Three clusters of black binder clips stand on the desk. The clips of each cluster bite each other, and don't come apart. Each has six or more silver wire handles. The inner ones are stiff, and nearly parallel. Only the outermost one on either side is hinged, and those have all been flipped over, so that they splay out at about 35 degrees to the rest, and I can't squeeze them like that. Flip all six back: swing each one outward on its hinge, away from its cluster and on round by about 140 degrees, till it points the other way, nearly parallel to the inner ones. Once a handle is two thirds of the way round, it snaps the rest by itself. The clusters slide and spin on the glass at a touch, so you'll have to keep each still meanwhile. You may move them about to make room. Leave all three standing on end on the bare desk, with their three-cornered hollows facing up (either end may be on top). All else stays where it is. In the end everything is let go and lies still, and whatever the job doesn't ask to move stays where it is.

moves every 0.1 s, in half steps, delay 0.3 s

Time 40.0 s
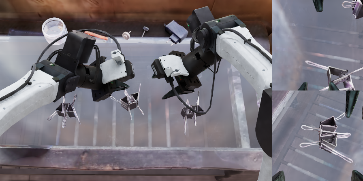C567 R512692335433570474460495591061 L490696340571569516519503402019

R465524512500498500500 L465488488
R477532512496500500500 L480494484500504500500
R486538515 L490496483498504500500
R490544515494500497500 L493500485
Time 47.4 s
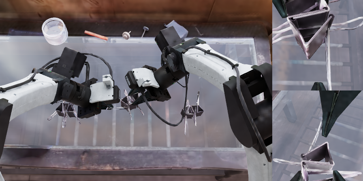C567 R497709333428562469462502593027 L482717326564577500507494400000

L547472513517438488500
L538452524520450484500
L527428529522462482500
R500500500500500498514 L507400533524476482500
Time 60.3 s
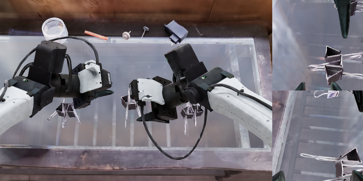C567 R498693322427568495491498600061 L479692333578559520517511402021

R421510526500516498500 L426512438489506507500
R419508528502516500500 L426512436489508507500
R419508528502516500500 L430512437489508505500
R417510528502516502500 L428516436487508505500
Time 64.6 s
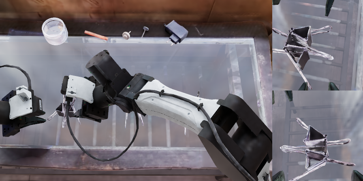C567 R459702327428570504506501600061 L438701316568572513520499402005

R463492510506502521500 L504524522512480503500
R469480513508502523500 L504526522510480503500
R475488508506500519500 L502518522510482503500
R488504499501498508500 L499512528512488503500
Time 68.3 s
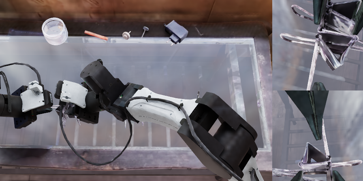C567 R451709326422563504506502600026 L437715328563576514520501402000

L534504505491550489500
L528480499491538487500
L521454494493524487500
R500500500500500500514 L503426486493510487500
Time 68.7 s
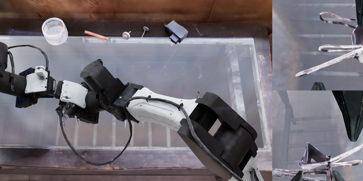C567 R451709326422563504506502600026 L439715338564577503500503400000

L492412483493504487500
L486412480493500487500
R498480502504500502523 L488422475495498487540
R498462504505500507523 L497436468495498487540
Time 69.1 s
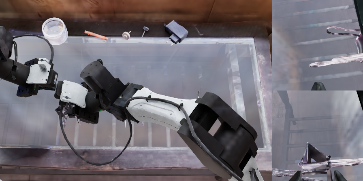C567 R451709326422563504506502600039 L441710342566575494487503401000

R495432506509500511512 L508452459495498489540
R493402505513500515500 L510462459495498489523
R493398505513500515500 L510472461493498489515
R493376505516500520500 L508476463493498489500
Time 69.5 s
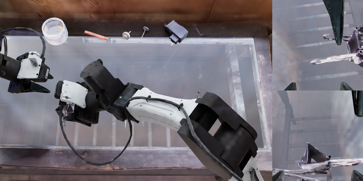C567 R451709326422563504506502600061 L439701341567574495488505401047

R495370506518500522500 L508480461493498489500
R496392504514500518500 L508480463495498491500
R510422485508510505500 L508480463497498492500
R524452466499520494500 L508482463497496492500
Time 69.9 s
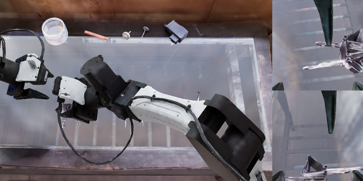C567 R450698327419558507506498600061 L440700337568573495488504401061

R535476453494530483460 L508488459497496490500
R537482452492536481460 L508490463497496490500
R538486464494540481476 L507492467499496490500
R541490474494542481500 L507494469501496492500
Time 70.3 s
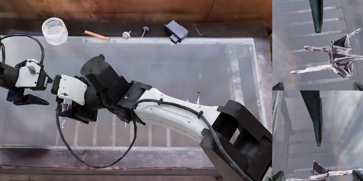C567 R452694322421560510511498599043 L441699332569572494489503401061

R533484491497534488500 L504490476501496492500
R523490506499524492500 L504492484499496492500
R516494516500518496500 L503494492497496492500
R511498515502512496500 L503498490495496491500
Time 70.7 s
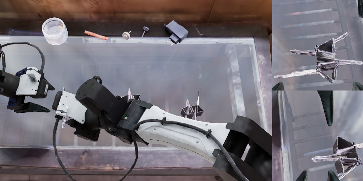C567 R457697313431570517525501597019 L442700328570571494489502401061

R509502511502508498500 L503500488493496491500
R507506511500506498500 L503502486493496491500
R505510509500506496500 L503504486491496493500
R503512510500506496500 L503504486491496493500
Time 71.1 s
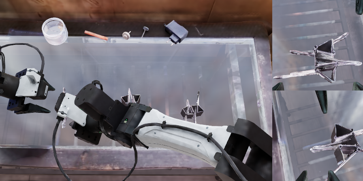C567 R458698314434572520529501596019 L442700328570571495489504401061

R503516510500506496500 L503506486491496493500
R503516510500506496500 L503506486489498493500
R501508510 L503506486489498493500
R501500510 L503504486489498493500
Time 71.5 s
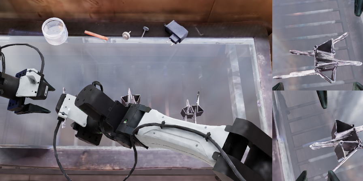C567 R459701313435574519529501596019 L442700328570571495490504401061

R501496510 L503502486491498493500
R501494510 L503502486491498493500
R501494510 L503502486491498493500
R501496510 L503502486491498493500
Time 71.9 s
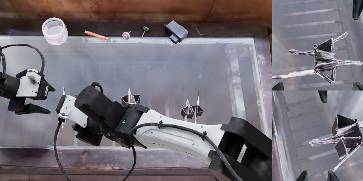C567 R459702313436575519530502595019 L442701328570571495490503401061

R499494508 L501500488493498493500
R499494506 L501500490494498495500
R499494506 L503500492
R498494504 L502500496
R498494502
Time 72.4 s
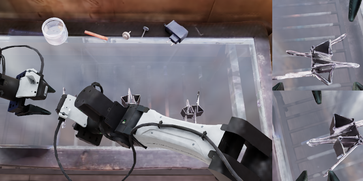C567 R460702314437575520531501595019 L442701327572569493491499400061

R498494502
R498494502
R498494502
R498494502
R498494502
R498496500
R498496502
R498496502
R498496502
R496496500
R498496500
R498496502
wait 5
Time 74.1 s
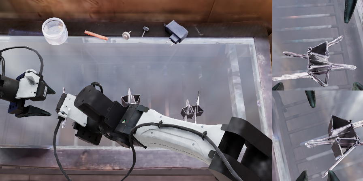C567 R459702315437574521532500595019 L442701326573568493492499400061

R491516493500510500481 L520518498501502490500
R483530488500520500481 L538532498500502480500
R483534488500522500495 L541536496498502478500
R487550489498522500500 L534532505504502480500
R496558500498524498500 L524520517512500485500
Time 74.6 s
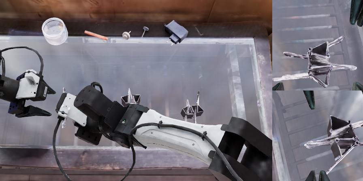C567 R458702315437574524535500594000 L443703326575566493491499400061

R502560504498524498500 L518514520513500489500
R504558500498520496500 L516514516511500491500
R504552498498514496500 L511510507503500492500
R504544500498508496500 L508508499499500494500
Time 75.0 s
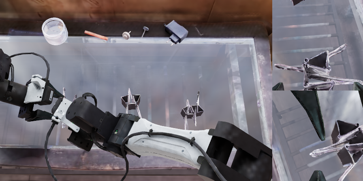C567 R455706314438573530544500590000 L447707326579561493490501400061

R504542500498506496500 L507504493494500495500
R504540500 L507502491492500495500
R506536505 L507502491492500497500
R507528511 L507502491492500497500
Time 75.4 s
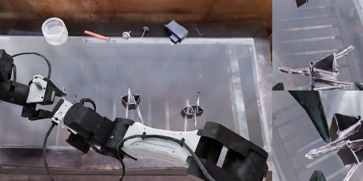C567 R455710314440573533548500588000 L448708327580559493490502400061

R507522511 L505502490494500497500
R506520505 L505502492494500497500
R504518504 L505502492494500497500
R504518504 L505502492494500497500
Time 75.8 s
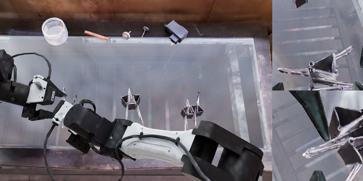C567 R455712314441574533549500587000 L448708327580559493490502400061

R506518503 L505502494
R506518505 L502500496
R506516503
R504512502
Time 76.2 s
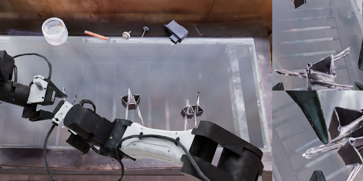C567 R454713314441574533549500587000 L449708326581558492490500400061

R504506500
R502504498
R502504498
R502504498
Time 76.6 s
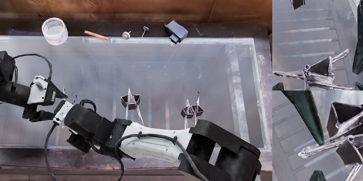C567 R455714315442574533549500587000 L449708326581558492490499400061

R504504498
R504504498
R504504498
R504504498
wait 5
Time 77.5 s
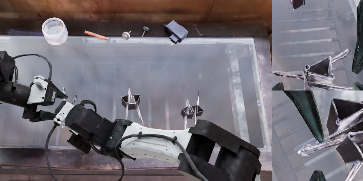C567 R455715315442574533549500587000 L449708326581558491490499400061

L500500500500498500460
L500500500500498500460
L500500502500500500474
L500500504502500500490
L500500504502500500490
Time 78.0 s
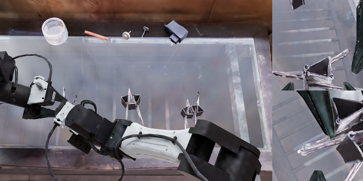C567 R455715315442575533549500587000 L449708325581557491490498400028

L500498504502500500491
R520502518497486494500 L500498504
R543508534493472487500 L500498504
R546508557493460487500 L500500504
R538502566497452490500
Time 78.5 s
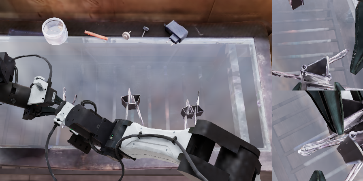C567 R456715315442575532548500588000 L449708325581557491490498400028

R508492557500444498500
R490496539500438502500
R478502522497436506500
R472506515497436508500
